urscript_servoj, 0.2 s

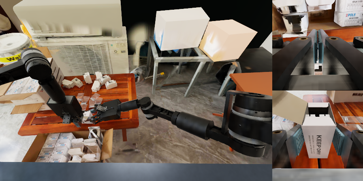R joints -38 115 -14 150 40 -107, 470 276 58, 0 91 -41, 100 0 0, 38. L joints 3 34 -106 92 -88 -50, 398 285 105, 0 1 -100, 1 100 1, 1. Torso joints 36. Base. Camera 112 2 704, 65 0 -76, 1 -100 0
servoj([-0.6698, 2.0101, -0.2366, 2.6221, 0.6937, -1.8752]) # right
rq_move(141) # right
servoj([0.0511, 0.6008, -1.8502, 1.6126, -1.5432, -0.8706]) # left
rq_move(252) # left
set_torso([0.036])
set_base([0.000, 0.000, 0.0000])

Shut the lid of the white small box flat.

rq_move(152) # right
servoj([0.0683, 0.6007, -1.8424, 1.6258, -1.5320, -0.8706]) # left
rq_move(249) # left
set_base([0.000, 0.000, 0.0005])
